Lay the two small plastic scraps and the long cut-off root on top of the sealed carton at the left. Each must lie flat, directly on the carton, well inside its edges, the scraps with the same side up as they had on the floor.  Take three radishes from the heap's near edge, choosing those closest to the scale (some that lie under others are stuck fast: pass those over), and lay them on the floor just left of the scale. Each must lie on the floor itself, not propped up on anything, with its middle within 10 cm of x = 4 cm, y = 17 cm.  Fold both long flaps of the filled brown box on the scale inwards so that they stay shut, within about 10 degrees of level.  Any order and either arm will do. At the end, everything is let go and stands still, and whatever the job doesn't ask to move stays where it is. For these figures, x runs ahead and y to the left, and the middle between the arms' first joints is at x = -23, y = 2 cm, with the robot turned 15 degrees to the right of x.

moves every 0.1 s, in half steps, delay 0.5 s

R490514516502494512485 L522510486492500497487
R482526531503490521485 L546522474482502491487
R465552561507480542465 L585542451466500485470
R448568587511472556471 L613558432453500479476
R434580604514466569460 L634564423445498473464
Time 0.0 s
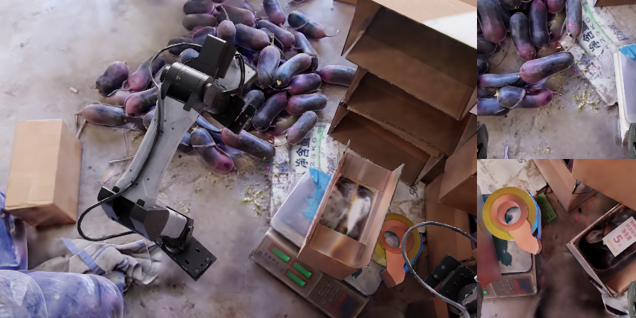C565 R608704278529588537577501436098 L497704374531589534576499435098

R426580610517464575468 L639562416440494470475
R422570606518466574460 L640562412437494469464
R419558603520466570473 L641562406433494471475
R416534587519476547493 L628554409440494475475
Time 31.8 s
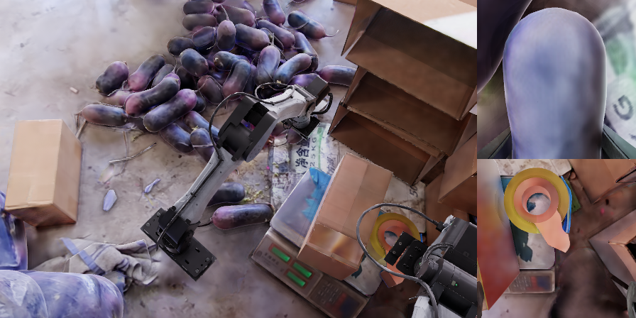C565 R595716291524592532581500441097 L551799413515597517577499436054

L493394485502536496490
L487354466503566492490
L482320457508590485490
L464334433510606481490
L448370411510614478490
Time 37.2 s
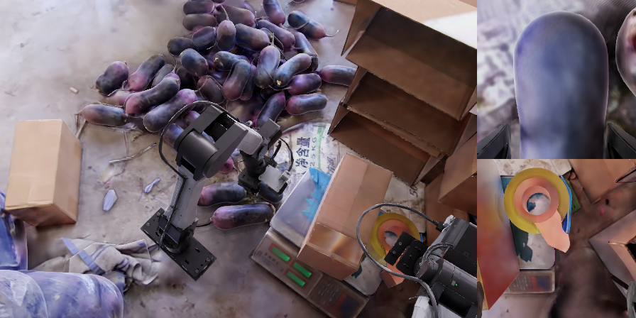C565 R595716291524592532581500441097 L519798365519597485445498417067

L490410516
L479390515
L437410519506476500500
L399442520507456505500
L355488506499432514493
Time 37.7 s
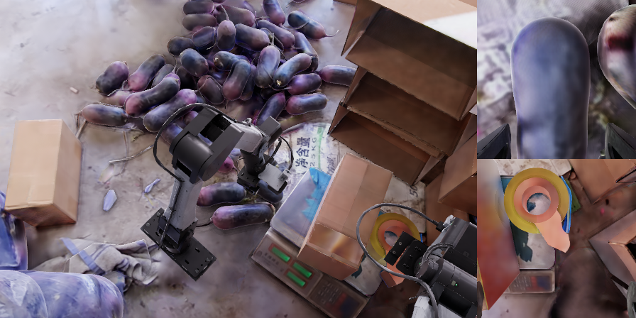C565 R595716291524592532581500441098 L518794364517597483445495417067

L333518490493420522493
L329528488491414523492
L331526489492412525495
L331522489491412523493
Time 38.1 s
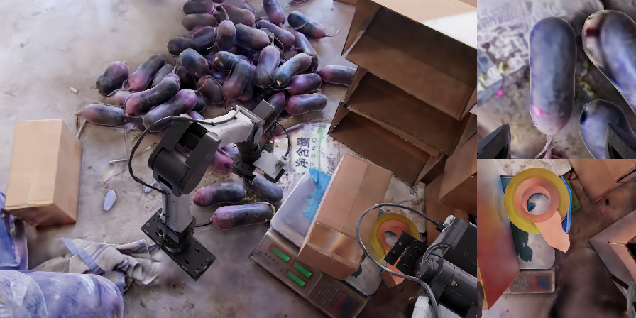C565 R595716291524592532581500441098 L512775367520597487450498414067

L332522488491412523495
L332522485491412523493
L334522484490414522495
L343524482488418520494
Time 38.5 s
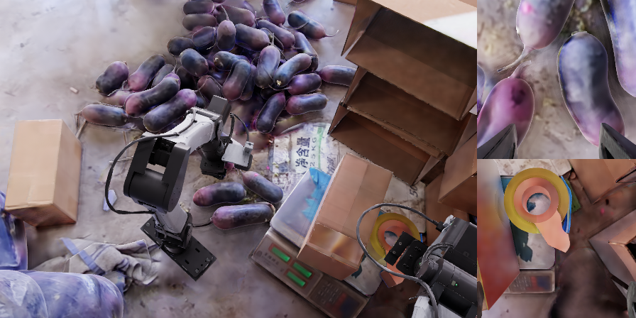C565 R595716291524592532581500441098 L487774368518598495490496401057

L351530485488422520500
L391554493489448515500
L427576494492472509500
L467572486490490503500
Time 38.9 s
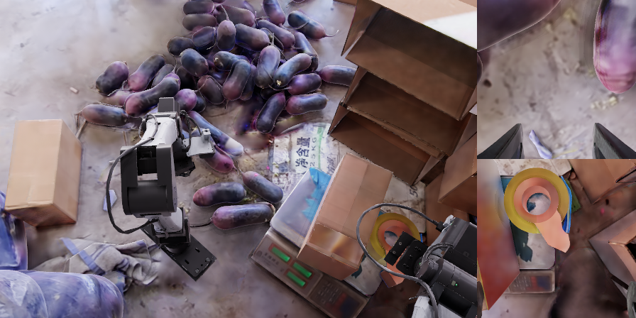C565 R595716291524592532581500441098 L459775369510599500540496408049

L489562472487496500500
L501542467486498499500
L502530469487498500500
L501522470489500499500
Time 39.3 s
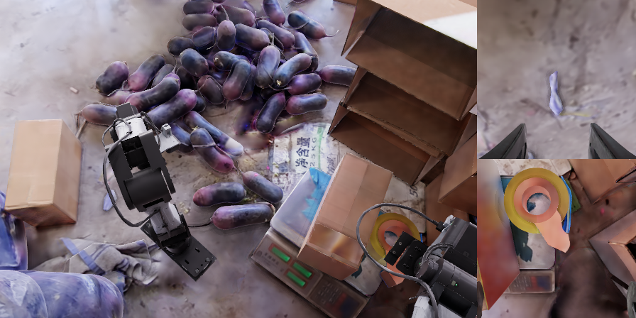C565 R595716291524592532581500441098 L438779369503600501570499428044

L501522470489500499500
L501522473489498499500
L502522472489498499500
L502518477490498501500
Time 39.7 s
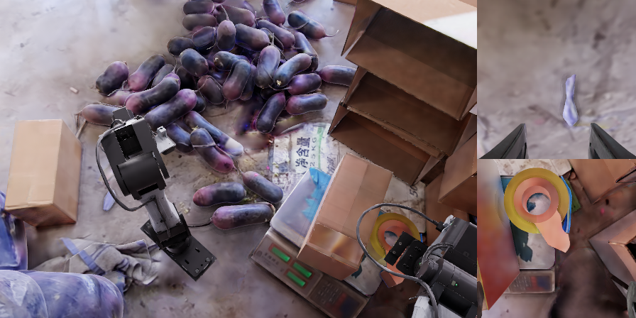C565 R595716291524592532581500441098 L434786370501600502573501431044

L500510487
L498504494
hold
hold
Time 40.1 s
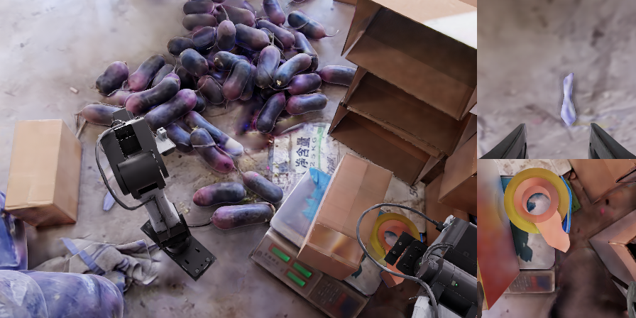C565 R595716291524592532581500441098 L434788369501600500573499431044

hold
hold
L501518492
L500534484502496499500
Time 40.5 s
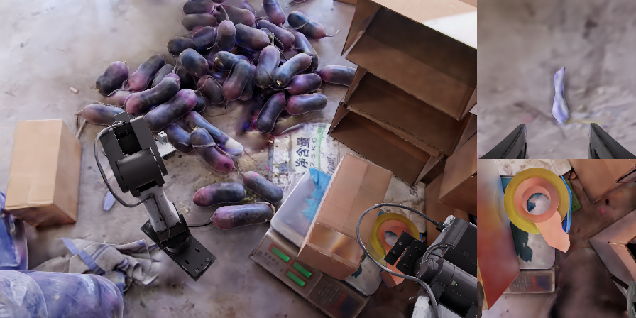C565 R595716291524592532581500441098 L434789367501600497573497432044

L503548476
L505552478497496497500
L505548485
L505542490
L503530500
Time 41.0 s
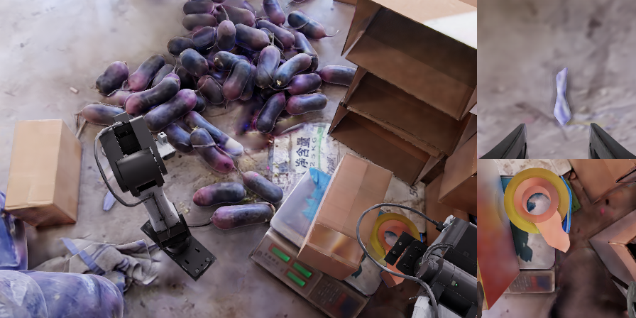C565 R595716291524592532581500441098 L434791367500600498573499432044

L501522504
L499512508
L496510511
L498510510
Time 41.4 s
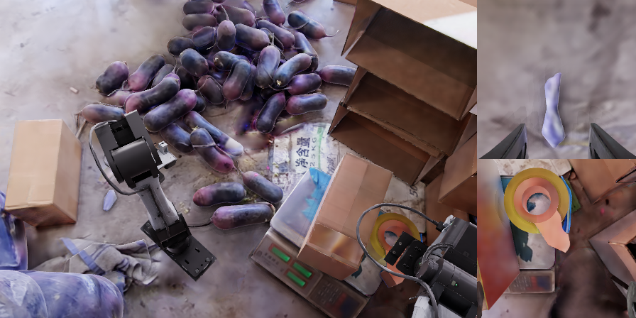C565 R595716291524592532581500441098 L434800364500600498575498434044

L498510510
L498510510
L498510510
L498510510
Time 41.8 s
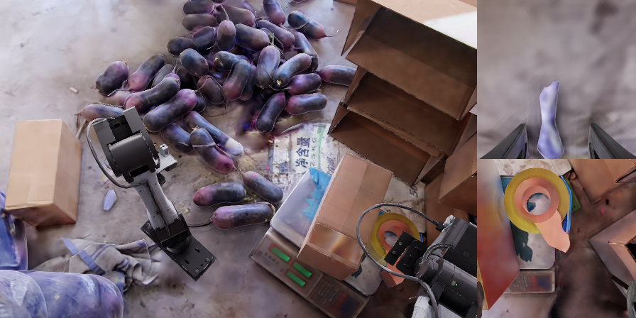C565 R595716291524592532581500441098 L434802363501600497575497434044

L498510510
L498510510
L498510510
L498506510502500499464
L498504510502500499464
L505504503499502496484
L504504502497502497494
L501484502499500498495
L500464503500500497495
L478436505502494499490
L449410520510486502490
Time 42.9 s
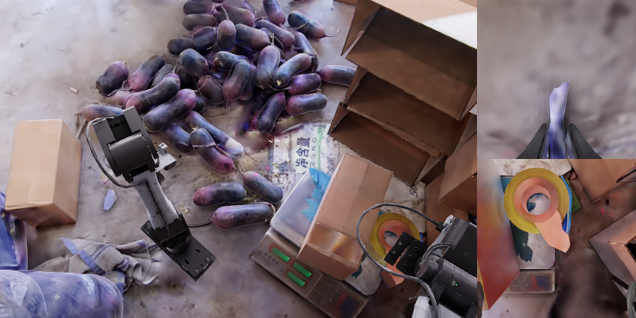C565 R595716291524592532581500441098 L433803364500600498575499434014

L420384529514478507504
L406370525514474507500
L399360523515470508500
L395358521513470510490
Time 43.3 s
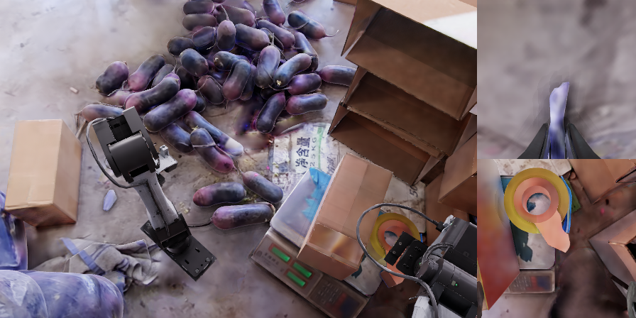C565 R595716291524592532581500441098 L434801361503600492576493435013

L396356517513470510490
L395354513512468511504
L389362508512466511500
L380374505511466509500
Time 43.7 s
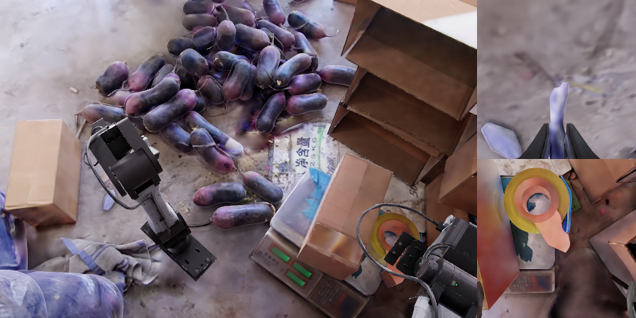C565 R595716291524592532581500441098 L426787360505600491583491445013

L367414498507464505500
L356444494505464503490
L359474492504466502490
L366490491503468503504
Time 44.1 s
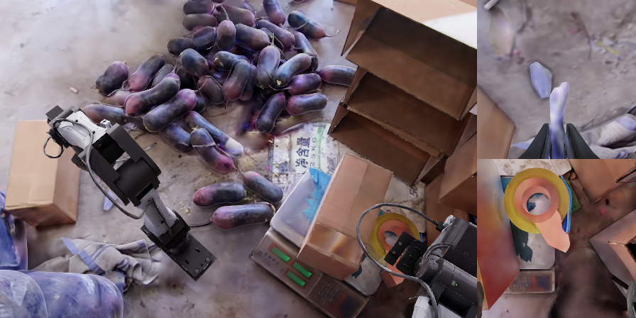C565 R595716291524592532581500441098 L408762359504600494593494464013

L400510496503478503500
L428524499504486505500
L463528503503492503490
L477526507504496505490
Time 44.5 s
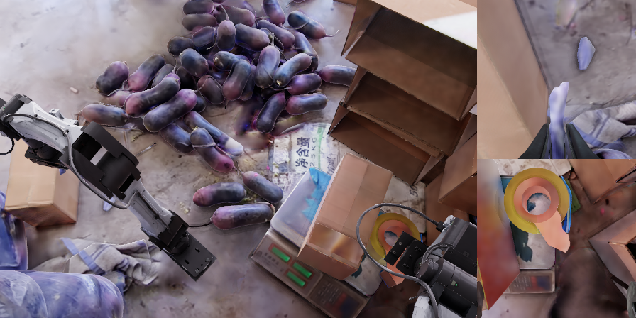C565 R595716291524592532581500441098 L388749357503600497598496481013

L488520508503498503504
L500520503
L504518502
L501518502500498497490
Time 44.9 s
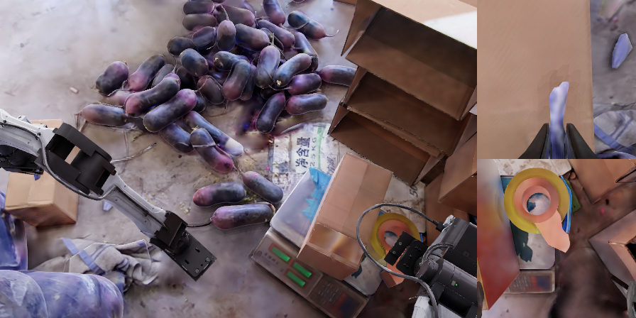C565 R595716291524592532581500441098 L370753355504600497600496496013

L501512502
L501508502500498497504
L501506502
L501504502
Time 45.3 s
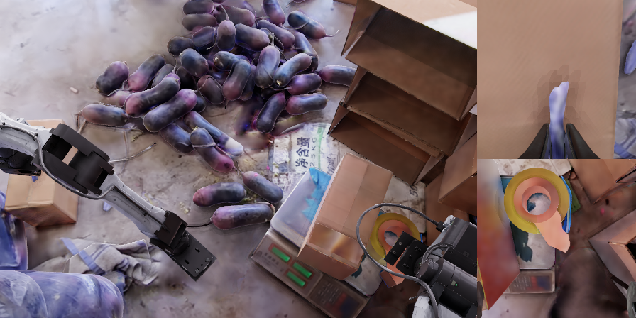C565 R595716291524592532581500441098 L367756355502600498600498496013

L503504503502498499490
L501504502
L501504502502498499504
hold
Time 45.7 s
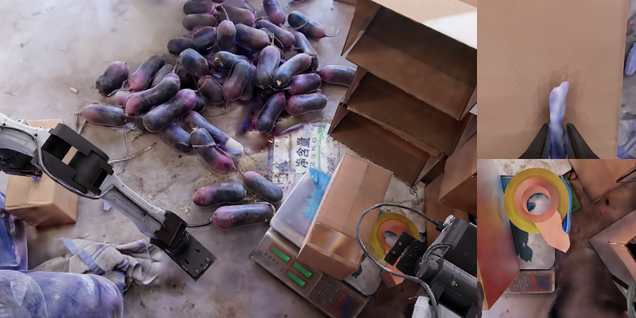C565 R595716291524592532581500441098 L367758355502600498600498496012

hold
L503502503502500499490
hold
L503500503502500499504
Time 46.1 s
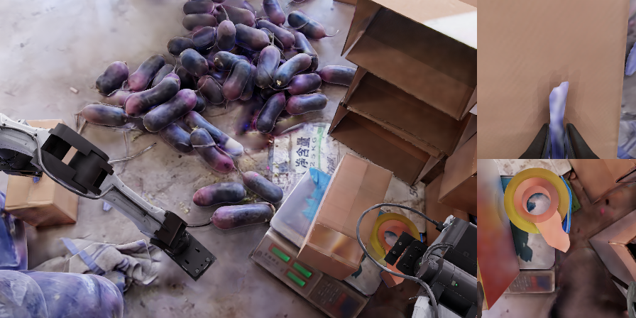C565 R595716291524592532581500441098 L367758355502600498600498497012

hold
hold
L501500502500500500490
L501500502500500500504
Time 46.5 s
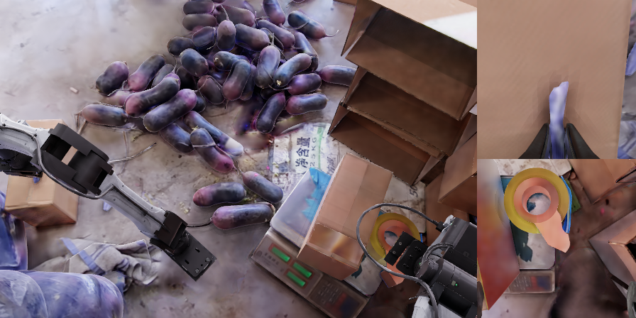C565 R595716291524592532581500441098 L367758355502600498600498497013

hold
L500500500500502500524
L500500500500502500523
L500500500500502500513
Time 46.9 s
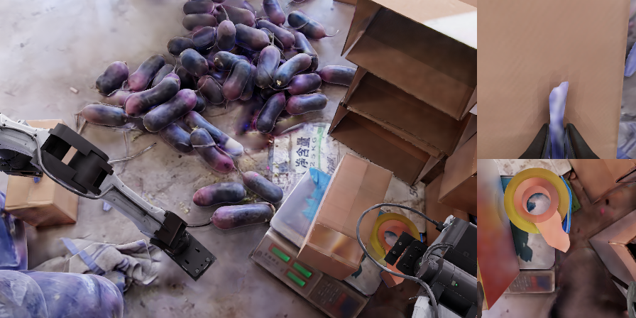C565 R595716291524592532581500441098 L367758355503600498600497497013

hold
hold
hold
L500480500
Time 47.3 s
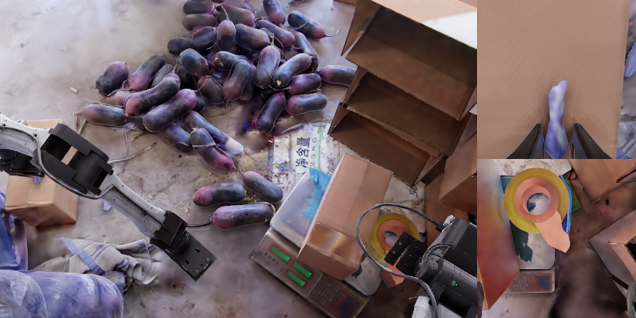C565 R595716291524592532581500441098 L367758355503600498600497497028

L500462500
L520448502505484506507
L536440506509468513507
L578450502516438518515
L598452503522414526512
L613480506524398525517
L612510505525388520512
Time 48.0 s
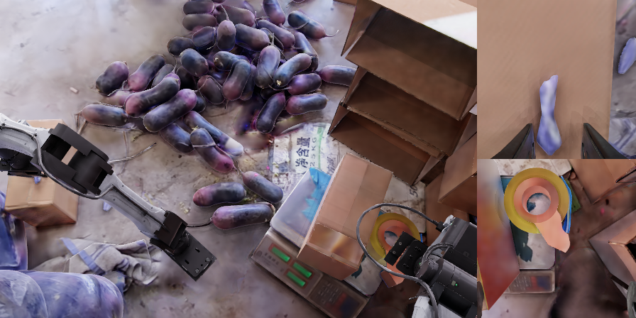C565 R595716291524592532581500441098 L369758355505600497600495497035

L599544499526382518517
L590560494524380516512
L580568489523378517517
L572568486521376519512
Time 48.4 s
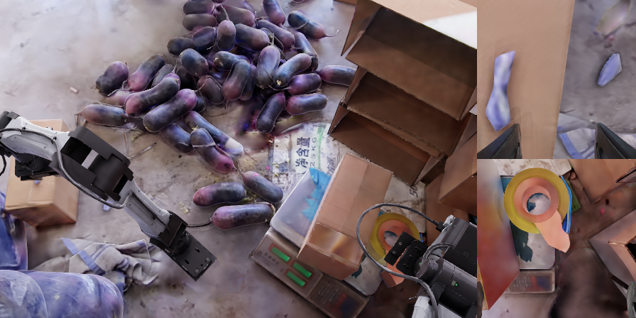C565 R595716291524592532581500441098 L381755353496600504597503526055

L559570483518380518515
L548572483517388520509
L517572483513416518500
L491574484506444513500
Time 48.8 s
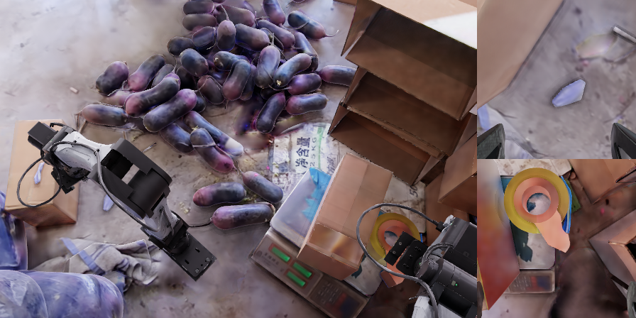C565 R595716291524592532581500441098 L399765355482598512571504571078

L480556483499468508500
L483536483495482507500
L484510490497490508500
L485498492497492508500
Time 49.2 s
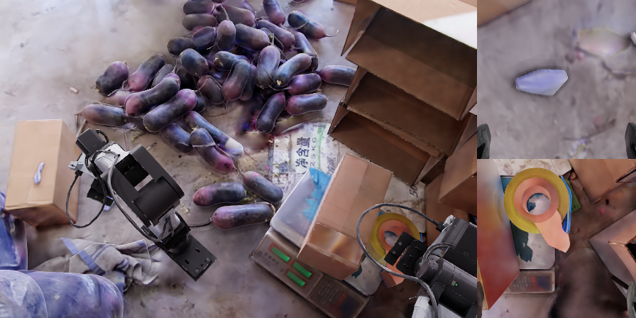C565 R595716291524592532581500441098 L411780356470595509527499596095

L487492490497494508500
L487492490497494508500
L485492492497494508500
L485492492497494508500
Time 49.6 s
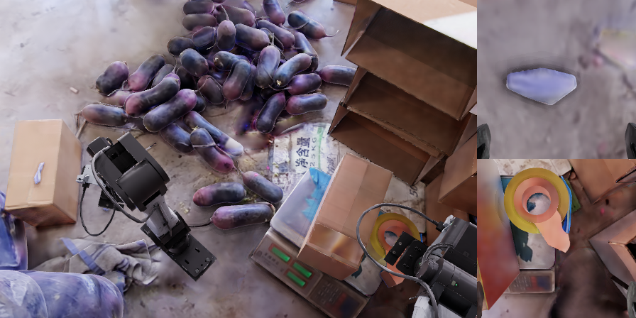C565 R595716291524592532581500441098 L411790355468594507513497599095

L486492493497494508500
L489492496498496507500
L492494499
L496496501
L497496503
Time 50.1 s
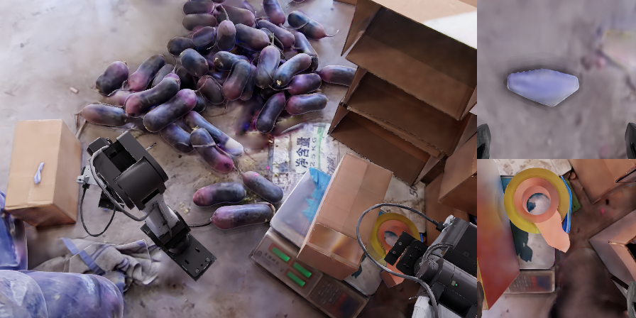C565 R595716291524592532581500441098 L411791355468594506512497599095

L500496503
L500496503
L500496503
hold
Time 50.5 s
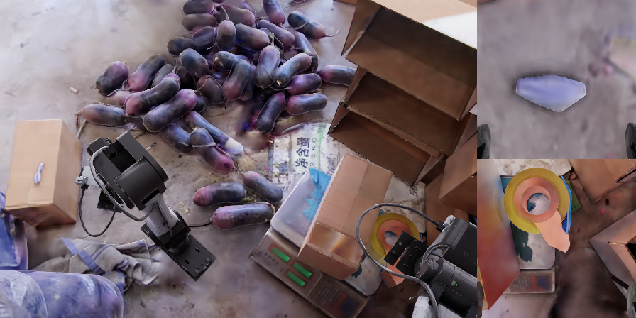C565 R595716291524592532581500441098 L410791354465593503509500600095

hold
hold
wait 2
L495518494
L487536488500498497500
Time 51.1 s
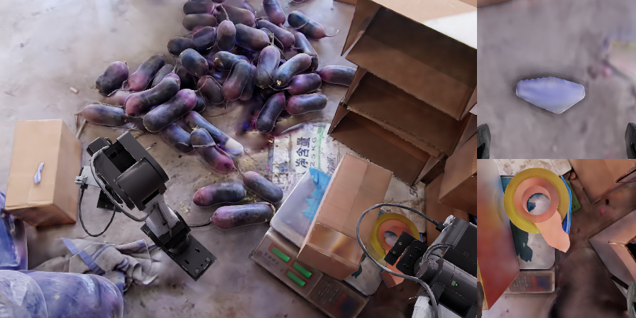C565 R595716291524592532581500441098 L409790354464593504509500600095

L487554485
L497566481492502491500
L501556489495506491500
L500546494495506491500
L502534499496506493500
L500526503498506494500
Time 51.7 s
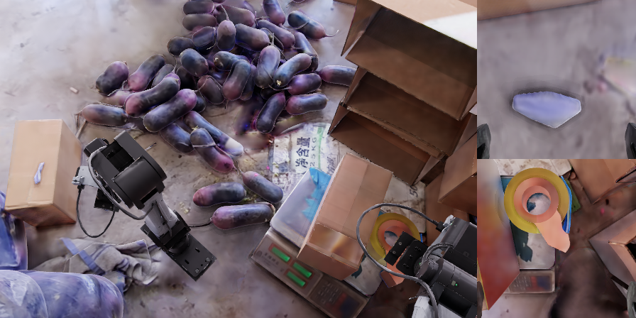C565 R595716291524592532581500441098 L406792354461592506506497600095

L498516507499506496500
L498512507500504494500
L498510507502504496500
L498510507
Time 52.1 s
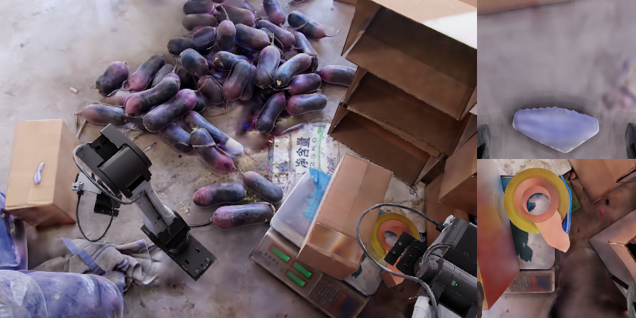C565 R595716291524592532581500441098 L404799353462592503506499600095

L501510507502504496500
L501510507500504497500
L500506506
L497502505
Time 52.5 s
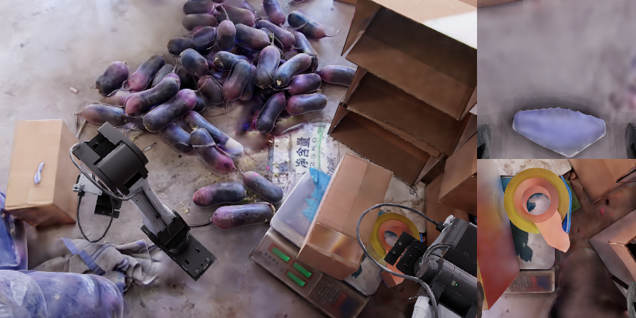C565 R595716291524592532581500441098 L404800352463593503506500600095

L498500504
hold
hold
hold
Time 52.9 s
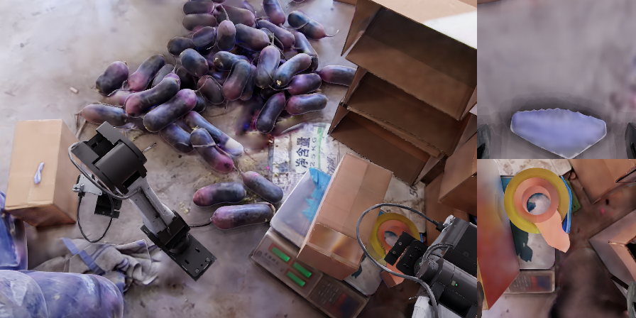C565 R595716291524592532581500441098 L404801353464593503507500600095

L500512500499500498493
L500524500499500498493
L502522499499500498486
L500500500500500500500
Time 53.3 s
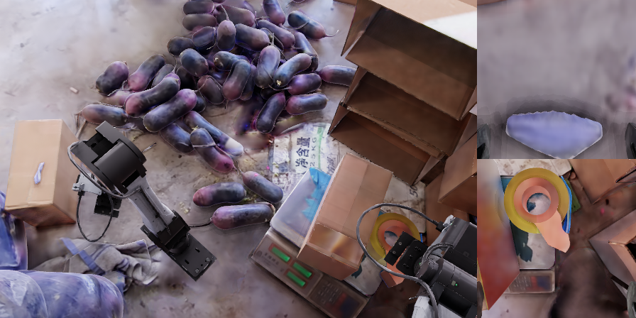C565 R595716291524592532581500441098 L404801353464593504508499600095

L500500500500500500505
L503500497499500498510
L503500497499500498506
L505502496
L505502496
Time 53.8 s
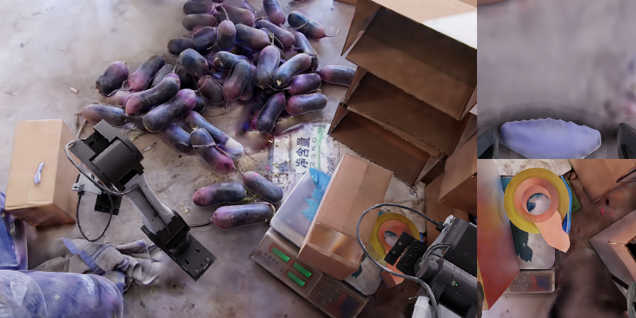C565 R595716291524592532581500441098 L403802354463593504508499600081

L505508496
L505514496
L505516496499500498489
L506516495497500497489
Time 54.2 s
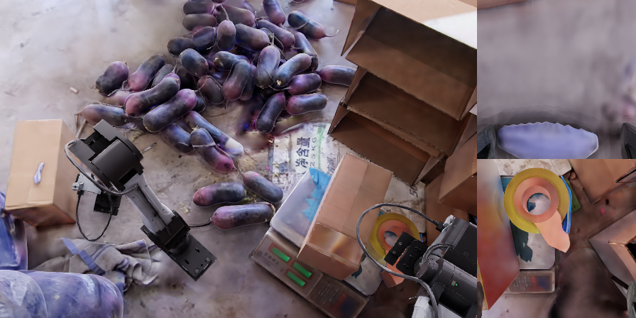C565 R595716291524592532581500441098 L403802355463593505508498600088

L512514495499500496473
L516504494499500493479
L516504494499500493490
L516504494499500493493
L523486491500500494494
L532468486500500494494
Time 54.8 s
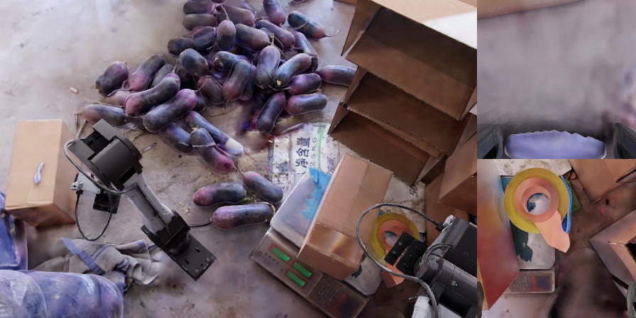C565 R595716291524592532581500441098 L401802355460592504508499600072

L522438495502496499505
L501416507504492502500
L474384522505482506500
L452356539509476511500
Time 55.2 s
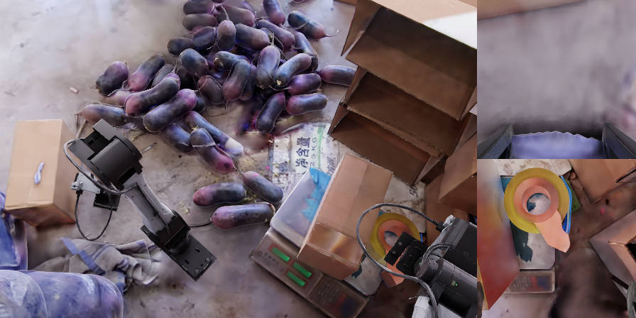C565 R595716291524592532581500441098 L402802355461592504508499600063

L438336548510472515500
L435330545509470516500
L436334542507468515500
L434336540507468515500
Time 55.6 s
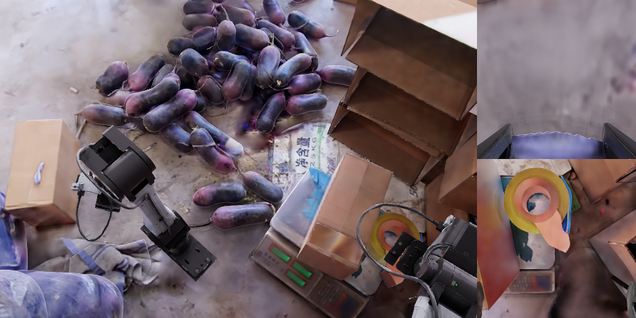C565 R595716291524592532581500441098 L406794351468595499506503600062

L414362553506468516500
L393396562503466513500
L384452567498468507500
L381484567500468506500
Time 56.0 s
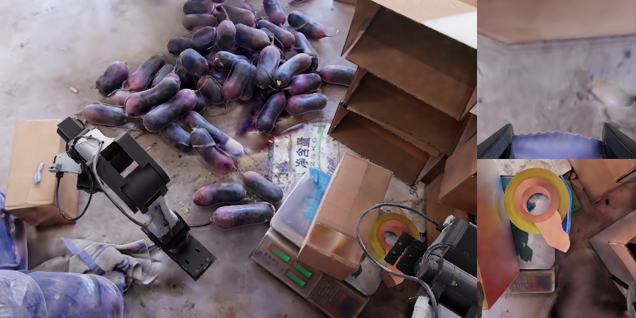C565 R595716291524592532581500441098 L400773356469595497496502600062

L403514546500474506500
L425532530498480507500
L461536510497486505500
L476534502497490505500
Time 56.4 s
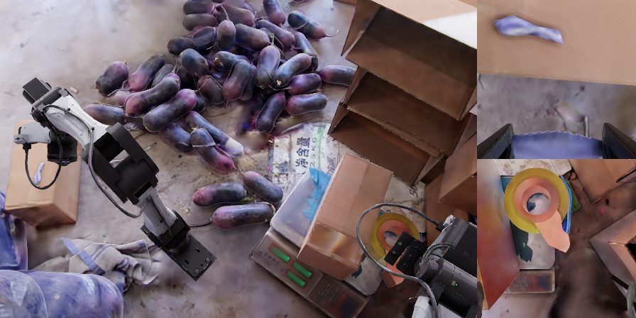C565 R595716291524592532581500441098 L384748368466594495482499598062

L486524496497492505500
L494524490495492504500
L498528486494492502500
L501530483493494501500
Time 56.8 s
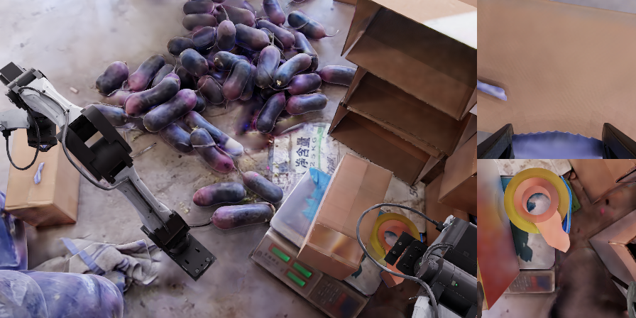C565 R595716291524592532581500441098 L370751378467594491472499596062

L501524483493494501500
L503518482492494499500
L501516483492494499500
L501514483493494501500
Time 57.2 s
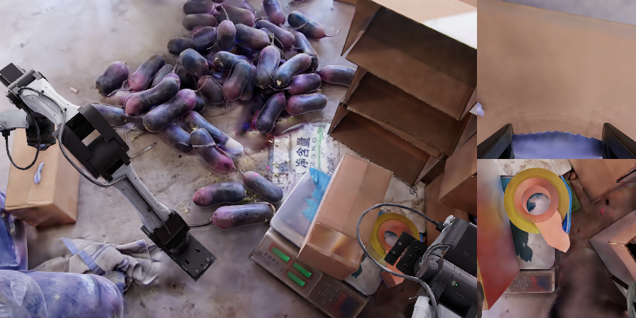C565 R595716291524592532581500441098 L367754380465593493471496596062

L501514483493494501500
L501512486494494500500
L499506490
L500504494
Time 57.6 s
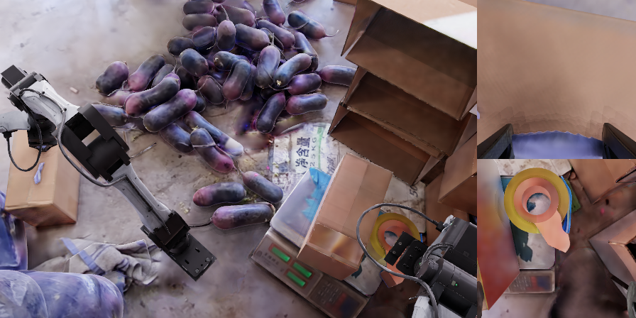C565 R595716291524592532581500441098 L367756380464593493471496596062

hold
hold
hold
hold
